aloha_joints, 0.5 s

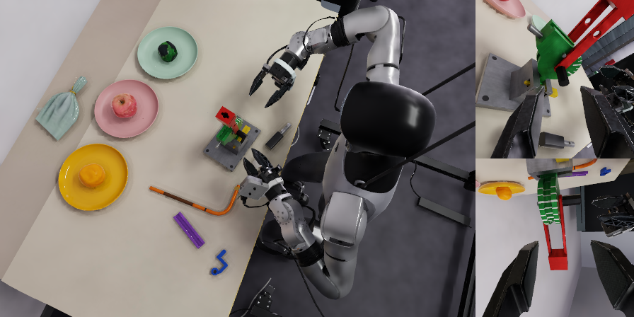R joints -74 -89 94 -9 -95 21 -46, 268 -100 156, 28 91 -31, -94 32 8, 49. L joints 13 35 -12 -50 -78 19 16, 230 47 130, 81 -57 -15, -29 -60 75, 33. Camera 153 304 972, 12 -27 -96, -91 -40 0
[0.220, 0.606, -0.211, -0.878, -1.355, 0.339, 0.287, 0.41, -1.288, -1.552, 1.635, -0.159, -1.657, 0.363, -0.800, 0.60]

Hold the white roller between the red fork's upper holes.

[0.337, 0.645, -0.178, -0.829, -0.898, 0.173, -0.011, 0.41, -1.332, -1.825, 1.673, -0.594, -1.739, 0.024, -0.395, 0.62]
